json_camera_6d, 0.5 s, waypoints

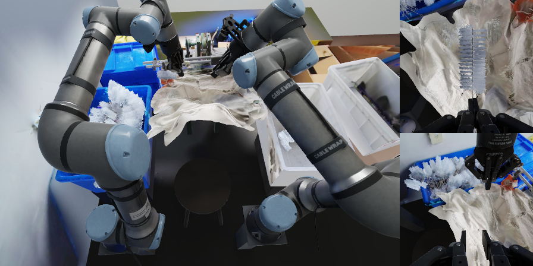R 56 -219 773, -55 31 78, 29 -80 53, 27. L -79 -247 900, 22 57 79, 26 -82 52, 3. Camera 994, -1 -55 -83
{"right": {"position": [0.056, -0.219, 0.773], "rotation": [-0.787, -0.509, -0.348, 0.286, -0.801, 0.526], "gripper": 0.027}, "left": {"position": [-0.079, -0.247, 0.900], "rotation": [-0.940, -0.088, 0.329, 0.257, -0.816, 0.517], "gripper": 0.003}}

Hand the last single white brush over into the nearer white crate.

{"right": {"position": [0.056, -0.219, 0.773], "rotation": [-0.787, -0.510, -0.348, 0.287, -0.801, 0.526], "gripper": 0.026}, "left": {"position": [-0.015, -0.215, 0.822], "rotation": [-0.921, -0.090, 0.378, 0.293, -0.800, 0.524], "gripper": 0.000}}
